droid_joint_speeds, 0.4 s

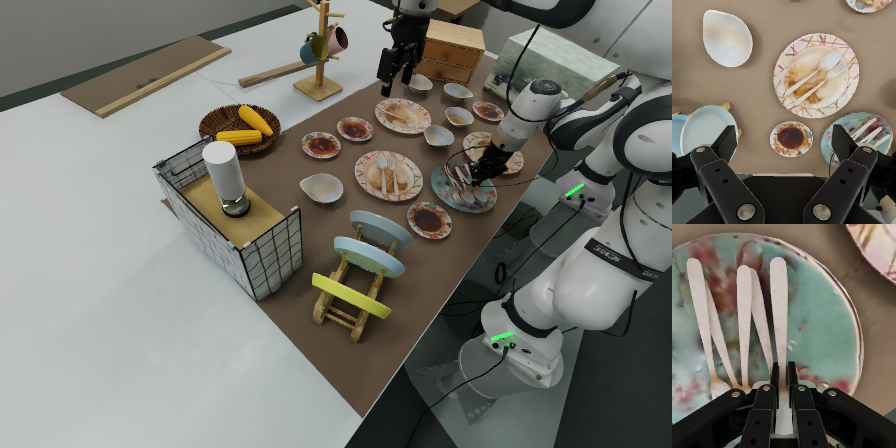R joints 54 13 1 -121 0 135 100, 313 94 36, 0 0 -100, -70 -71 0, 11. L joints -3 8 -4 -80 1 83 -6, 574 353 340, -8 2 -100, 1 -100 -2, 88. Camera 263 988 723, 31 -50 -81, -74 -66 11

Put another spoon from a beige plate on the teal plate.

[-0.03, 0.00, 0.03, 0.00, -0.01, 0.00, 0.01, 1.00, 0.00, 0.00, 0.00, 0.00, 0.00, 0.00, 0.00, 0.00]
